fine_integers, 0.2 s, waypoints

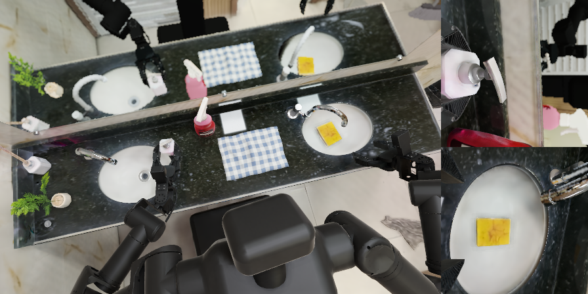R 240 -545 96, 54 14 -83, 26 -96 0, 97. L 421 227 97, 93 -14 -33, -15 -99 0, 59. Camera 155 65 1029, 22 -5 -97, -21 -98 0
24037,-54489,9640,-29115,-3899,-8828,9706,42120,22678,9675,24856,-1861,17713,5854

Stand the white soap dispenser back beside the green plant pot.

24043,-54492,9630,-29107,-3886,-8837,9631,37523,28185,8858,25622,-312,17935,4166
